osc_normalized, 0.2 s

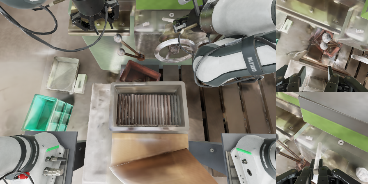R 484 -116 255, 59 32 -74, 52 -85 4, 13. L 409 151 311, 16 -4 -99, 35 -93 10, 49. Camera 62 23 723, 29 2 -96, 1 -100 -2

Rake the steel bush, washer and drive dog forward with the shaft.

[-0.101, -0.134, 0.072, -0.015, 0.036, 0.125, 0.99, 0.000, 0.000, 0.000, 0.000, 0.000, 0.000, -0.10]
